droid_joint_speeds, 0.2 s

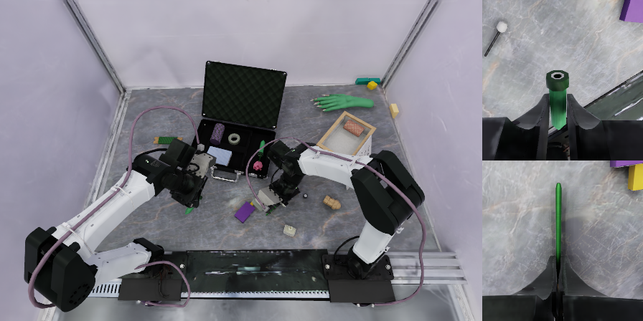R joints 38 103 61 -50 -25 -93, 206 -92 19, -28 31 -91, 75 66 0, 4. L joints -28 67 50 -54 9 3, 174 181 107, 19 -29 -94, -56 -82 14, 16. Camera -112 15 859, 49 3 -87, 1 -100 -3

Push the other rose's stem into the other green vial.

[-0.02, -0.12, 0.25, -0.28, -0.08, -0.07, 1.00, 0.31, 0.49, 0.18, 0.02, 0.62, 0.07, 1.00]
